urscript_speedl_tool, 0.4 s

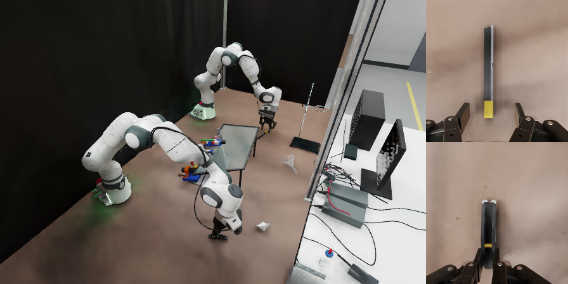R 5 1097 697, -26 97 3, -9 1 -100, 16. L 428 1099 1643, -17 97 -19, -75 0 66, 62. Camera 1122, 0 60 80, 100 0 0

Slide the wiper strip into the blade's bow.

speedl(in_tool([0.000, 0.000, 0.000, 0.00, 0.00, 0.00]), a=5) # right
rq_move(255) # right
speedl(in_tool([-0.001, -0.001, 0.000, 0.00, 0.00, 0.00]), a=5) # left
rq_move(75) # left
